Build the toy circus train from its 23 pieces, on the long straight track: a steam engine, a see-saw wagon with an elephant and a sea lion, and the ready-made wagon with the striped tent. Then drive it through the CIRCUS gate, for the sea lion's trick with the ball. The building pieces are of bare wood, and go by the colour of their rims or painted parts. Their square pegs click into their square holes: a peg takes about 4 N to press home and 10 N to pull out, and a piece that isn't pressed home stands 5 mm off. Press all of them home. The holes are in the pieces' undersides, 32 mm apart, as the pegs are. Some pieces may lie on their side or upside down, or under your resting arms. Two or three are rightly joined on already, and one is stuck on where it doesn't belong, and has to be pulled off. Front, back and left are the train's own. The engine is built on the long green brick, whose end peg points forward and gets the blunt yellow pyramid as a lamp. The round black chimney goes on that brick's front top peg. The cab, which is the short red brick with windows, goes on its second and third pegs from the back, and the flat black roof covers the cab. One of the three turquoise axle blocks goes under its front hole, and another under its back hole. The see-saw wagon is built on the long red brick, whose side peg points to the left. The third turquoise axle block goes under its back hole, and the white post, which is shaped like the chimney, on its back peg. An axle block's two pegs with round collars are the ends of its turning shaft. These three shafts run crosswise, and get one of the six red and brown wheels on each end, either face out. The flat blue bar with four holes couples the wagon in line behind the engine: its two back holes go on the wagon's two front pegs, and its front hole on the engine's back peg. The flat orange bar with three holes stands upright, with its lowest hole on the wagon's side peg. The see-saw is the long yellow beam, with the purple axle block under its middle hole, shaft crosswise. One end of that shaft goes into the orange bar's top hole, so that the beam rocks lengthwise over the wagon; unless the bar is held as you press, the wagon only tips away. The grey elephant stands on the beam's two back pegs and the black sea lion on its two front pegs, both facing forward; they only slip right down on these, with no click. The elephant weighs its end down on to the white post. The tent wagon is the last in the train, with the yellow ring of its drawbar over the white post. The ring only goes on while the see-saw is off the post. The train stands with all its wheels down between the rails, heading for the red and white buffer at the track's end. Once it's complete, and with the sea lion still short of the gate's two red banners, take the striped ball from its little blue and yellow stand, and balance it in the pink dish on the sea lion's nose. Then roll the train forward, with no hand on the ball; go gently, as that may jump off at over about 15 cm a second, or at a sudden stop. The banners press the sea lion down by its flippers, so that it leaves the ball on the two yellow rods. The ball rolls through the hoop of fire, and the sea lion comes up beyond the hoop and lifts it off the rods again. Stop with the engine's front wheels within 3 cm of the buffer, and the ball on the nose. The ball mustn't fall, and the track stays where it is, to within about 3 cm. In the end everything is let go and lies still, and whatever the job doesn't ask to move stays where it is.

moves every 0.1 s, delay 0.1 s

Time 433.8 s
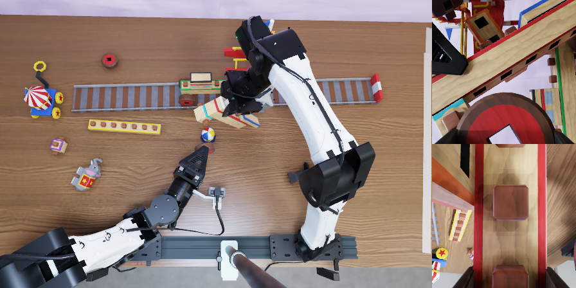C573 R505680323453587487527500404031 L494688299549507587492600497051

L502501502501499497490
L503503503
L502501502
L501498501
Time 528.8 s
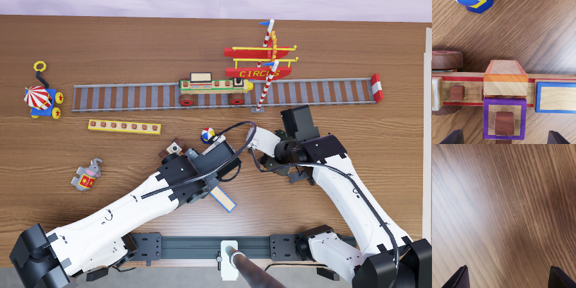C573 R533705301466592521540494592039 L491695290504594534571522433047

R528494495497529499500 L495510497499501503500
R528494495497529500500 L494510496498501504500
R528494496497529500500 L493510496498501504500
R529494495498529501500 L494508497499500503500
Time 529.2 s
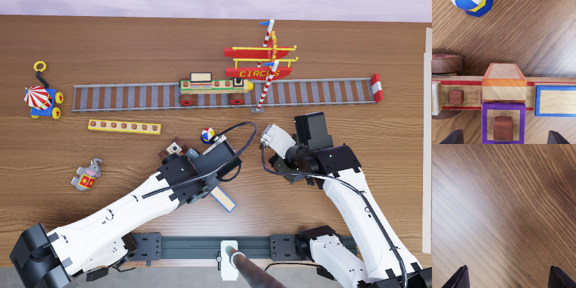C573 R541703299473592528563495577039 L491696290504594535570522432047

R528494495498528501500 L496505498
R528494495499528501500 L498502499
R528493495499528501500
R528493495499528501500
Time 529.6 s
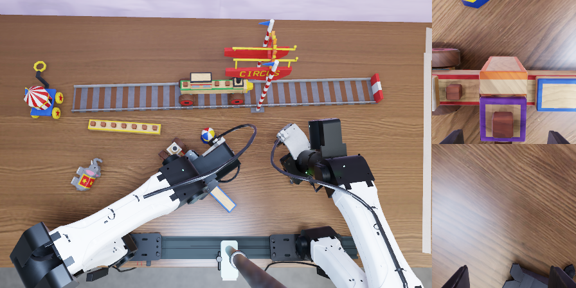C573 R549700297480592534582497557039 L490697289502594533570522432047

R528493495500529501500
R528493495500528501500
R529493495500528501500
R529493495501528501500
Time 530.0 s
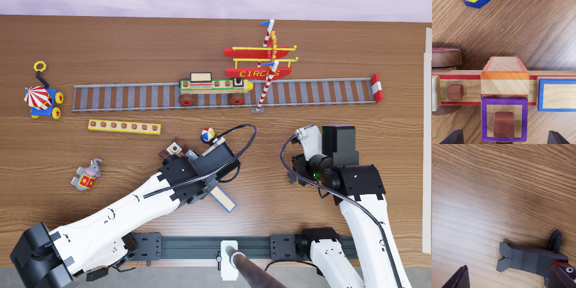C573 R557698295489592538595498533039 L489697289502594534570523432047

R528493495501527501500
R521494497501520501500
R519495498501518501500
R517495499501516500500
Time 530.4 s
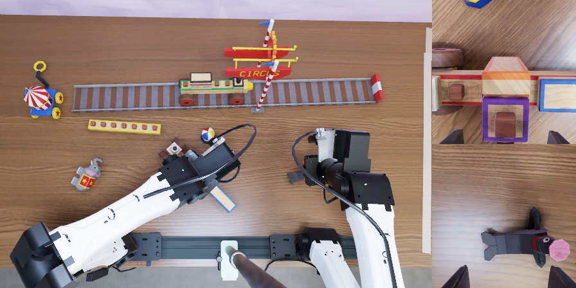C573 R564696293496592540600500509039 L489697289502594534570523432047

R517493500502515500500
R516492500502513499500
R515492501503512499500
R514492502503511499500
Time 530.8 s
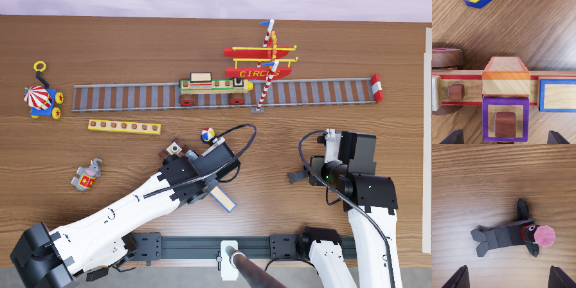C573 R567696292501592539600501496039 L489697289502594534570523432047

R512492503503509499500
R512492503503508499500
R512492503503508499500
R510492504503506499500
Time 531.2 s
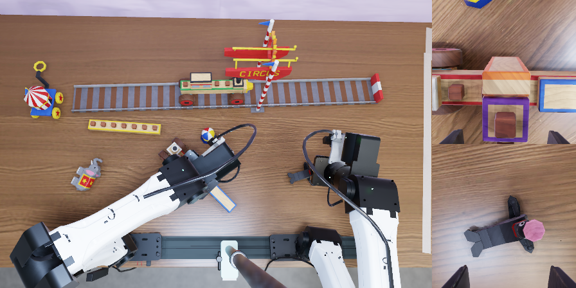C573 R569696291503592540599502488039 L489697289502594534570523432047

R508492504503504498500
R506492505503503498500
R506492505503502498500
R506492506503502498500
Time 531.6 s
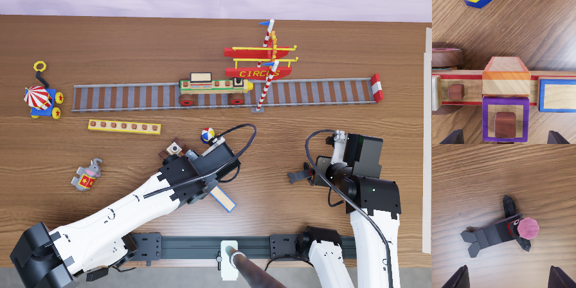C573 R570695291504592540599502485039 L489697289502594534570523432047

R505492506502502498500
R505492506503502498500
R504494505
R502498503
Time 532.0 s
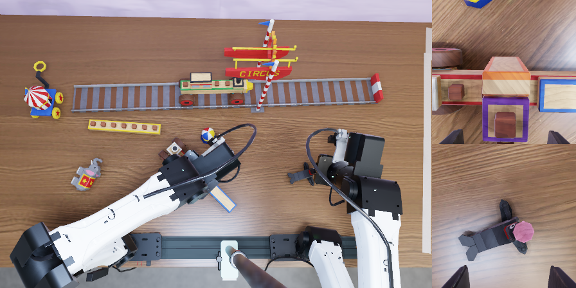C573 R571694292506591541599501483039 L489697289502594534570523432047

R501499503
R501499503
R500499502
hold
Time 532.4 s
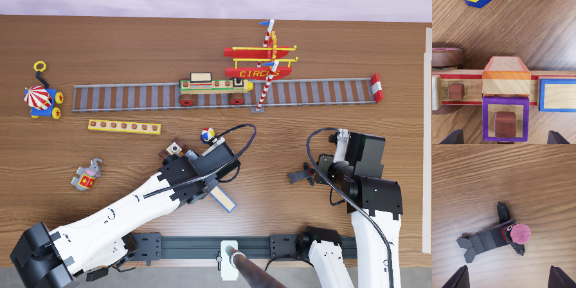C573 R572694292507591541598500483039 L489697289502594534570523432047

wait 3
L500504502
L500509504
L501513505
L502515506
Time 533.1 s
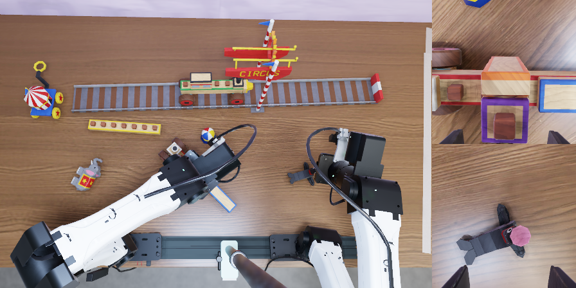C573 R572694292507590542598500483039 L489698289501594534570523432047

L503516508
L503517510
L503519510
L504519511
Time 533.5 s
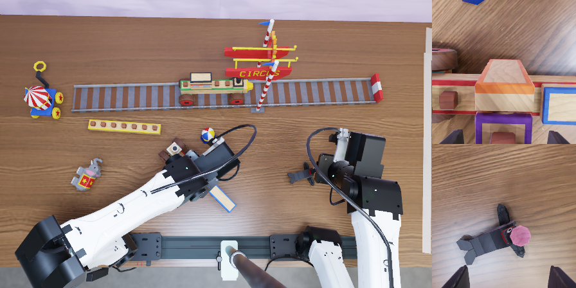C573 R572694292507590542598500483039 L489704291500594533571524433047

L505518510
L505516510
L505514508501502498500
L505512507
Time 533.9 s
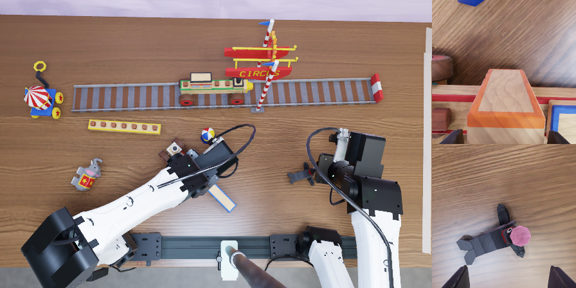C573 R572694292507590542598500483039 L489709293499594533571524433047

L505510506
L504509506
L503509506
L502510505
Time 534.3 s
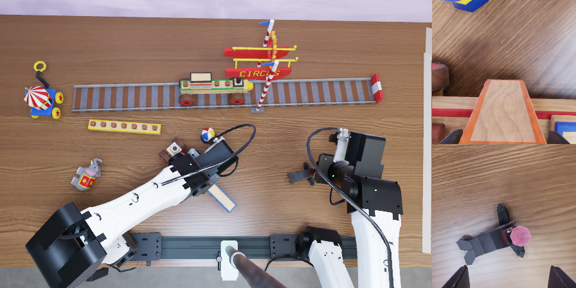C573 R572694292507590542598500483039 L489712294500594534570524433047

L502509504
L502507503
L503504502
L503503502
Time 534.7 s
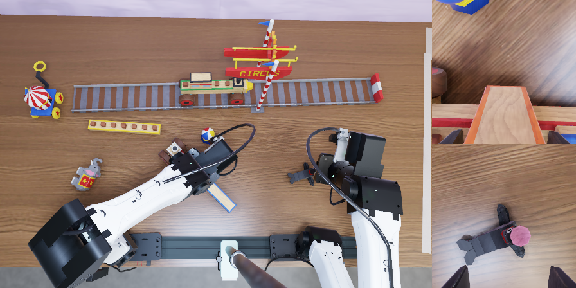C573 R572694292507590542598500483039 L489714295500594534570524433047

L502503501
L501503501
L501503500
L501502500
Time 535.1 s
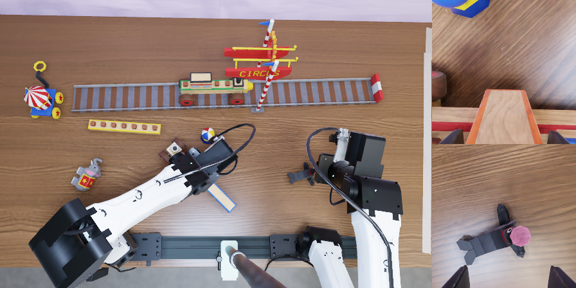C573 R572694292507590542598500483039 L490714296501594534570524433047

hold
hold
hold
hold
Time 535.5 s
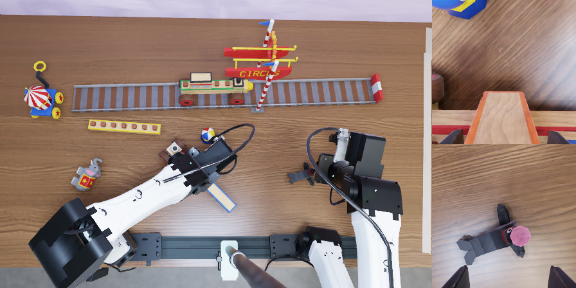C573 R572694292507590542598500483039 L490715296502594534570523432047

L500500500500500500460
L499500500500500500460
L499500500499500500470
L500501499499500500470
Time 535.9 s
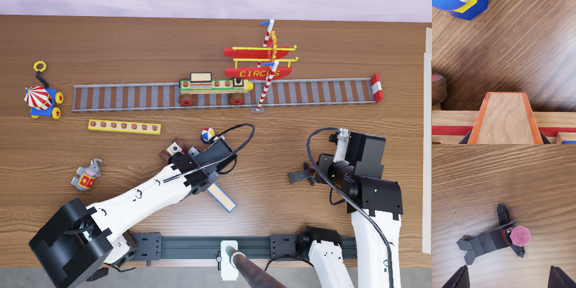C573 R572694292507590542598500483039 L490715296501594534570524432030

L500501499499500500470
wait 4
L500491499
L499481499
L499466500
L499453501500499499490
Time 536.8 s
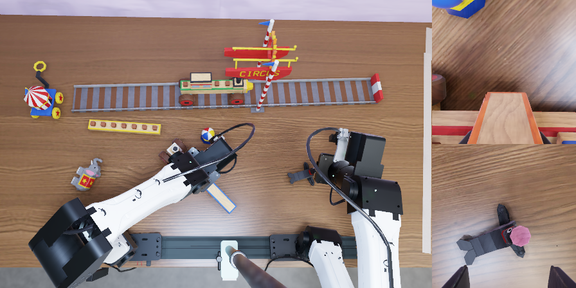C573 R572694292507590542598500483039 L490714295501595532569522431030

L501452505502498497490
R494501503 L494452513503494496490
R489501506501499500500 L485454519502491497490
R484502509 L479454525502488498490
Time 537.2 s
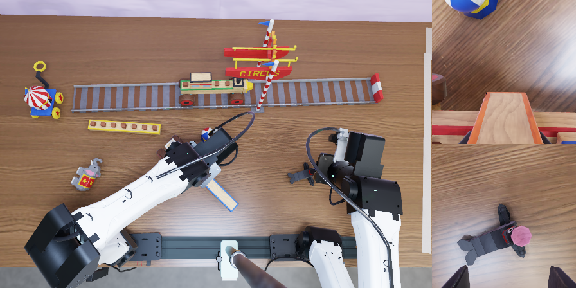C573 R571694292507590542599501483039 L489704297501596529572520433030

R491502508 L486462518503492498490
R487503511502502497510 L486467519503491498490
R483503515504503496510 L482471522501490498490
R475504518505502496506 L478468530501487497490
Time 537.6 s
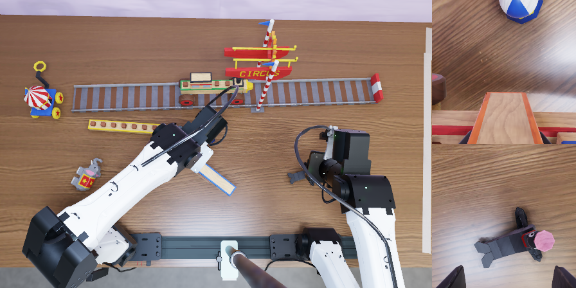C573 R565694294506590543599501486045 L484696303499596529580518442030

R485505514504504497500 L483473526503490498490
R484506516504506496512 L484477524502491498490
R479506519505505496511 L482479525501490498490
R469507523506504495506 L478477533501487498490
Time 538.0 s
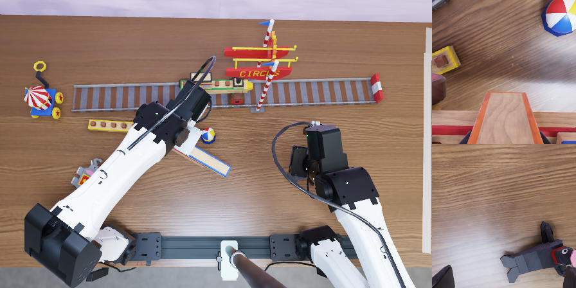C573 R557695299507588546599498488056 L477691312498596527587515453030

R479504520507505496500 L483478528503490498490
R480499522509506496512 L484480526503491498490
R477497525511506496512 L483481526502491498490
R468498528511504495506 L479480533502489497490
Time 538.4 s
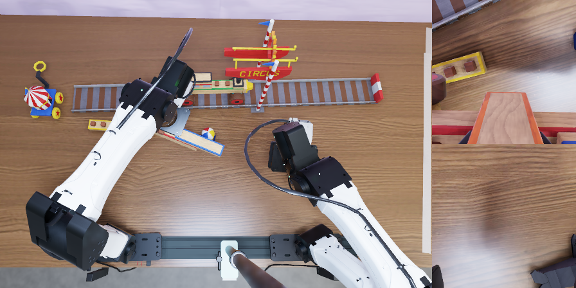C573 R547698303510587548599495489067 L470688321496597525593513465031

R476497524510504496500 L482482528503491498490
R477495525511504496500 L482483527503492498490
R474494526511504496500 L482483527503492498490
R466496529511503494500 L480482534503491497490
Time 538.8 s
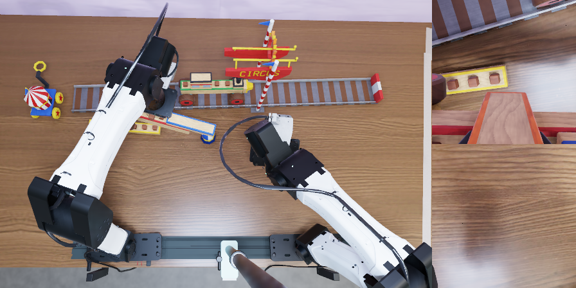C573 R537699308513584553599491489070 L463686330496597524597510476031

R474497523510503496500 L482484528504493498490
R476497523510503495500 L481486527503493498490
R475497523511503495500 L481487527503493498490
R467498527512502494500 L479486535503492497490
